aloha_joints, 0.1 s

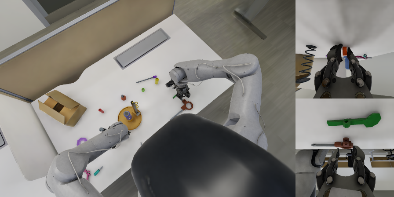R joints 15 -35 -47 -89 24 24 70, 276 -366 57, -43 -2 -90, 2 -100 1, 39. L joints -7 -79 51 -91 18 -10 -65, 341 224 15, 8 48 -87, -99 16 0, 12. Camera 189 17 1007, 24 -18 -95, -61 -79 0
[-0.125, -1.376, 0.885, -1.587, 0.312, -0.182, -1.140, 0.10, 0.262, -0.604, -0.821, -1.557, 0.427, 0.423, 1.227, 0.33]

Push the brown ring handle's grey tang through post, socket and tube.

[-0.125, -1.376, 0.885, -1.587, 0.311, -0.182, -1.140, 0.00, 0.261, -0.605, -0.823, -1.556, 0.427, 0.421, 1.225, 0.34]
